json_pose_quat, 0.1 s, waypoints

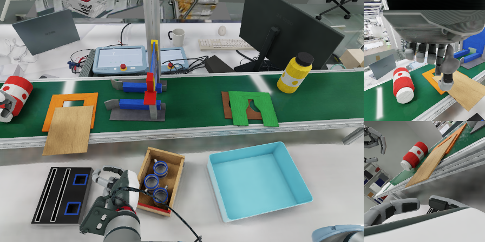R 430 218 188, 65 76 -3, 53 -48 -70, 12, tips -25 106 202, -23 134 206, -33 93 138, -54 91 136, -77 93 132. L 528 477 321, 1 0 -100, 88 -47 1, 21, tips 4 110 195, 7 148 198, 21 107 130, 41 110 127, 63 116 119. Camera 182 11 825, 56 -6 -83, -4 -100 5
{"right": {"position": [0.430, 0.218, 0.188], "rotation": [0.508, -0.718, -0.032, -0.475], "gripper": 0.012, "thumb": [-0.025, 0.106, 0.202], "index": [-0.023, 0.134, 0.206], "middle": [-0.033, 0.093, 0.138], "ring": [-0.054, 0.091, 0.136], "little": [-0.077, 0.093, 0.132]}, "left": {"position": [0.528, 0.477, 0.321], "rotation": [0.001, 0.858, 0.514, 0.004], "gripper": 0.021, "thumb": [0.004, 0.110, 0.195], "index": [0.007, 0.148, 0.198], "middle": [0.021, 0.107, 0.130], "ring": [0.041, 0.110, 0.127], "little": [0.063, 0.116, 0.119]}}

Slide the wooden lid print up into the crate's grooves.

{"right": {"position": [0.458, 0.286, 0.184], "rotation": [0.547, -0.635, 0.195, -0.509], "gripper": 0.015}, "left": {"position": [0.527, 0.477, 0.321], "rotation": [-0.001, 0.859, 0.511, 0.002], "gripper": 0.028, "thumb": [0.004, 0.111, 0.195], "index": [0.007, 0.147, 0.197]}}
